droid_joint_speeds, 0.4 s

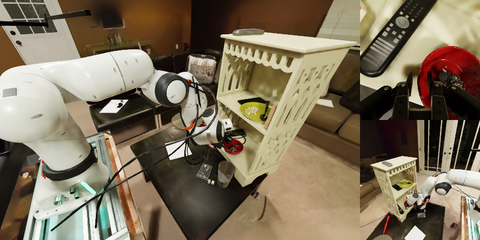R joints 5 86 -12 -68 -38 187 33, 760 26 127, 52 -4 -85, 18 -97 16, 29. Camera 138 -423 832, 41 70 -59, 85 -52 -2

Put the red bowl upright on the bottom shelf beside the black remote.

[0.35, -0.12, -0.43, -0.43, 0.19, 0.45, 0.21, 0.56]
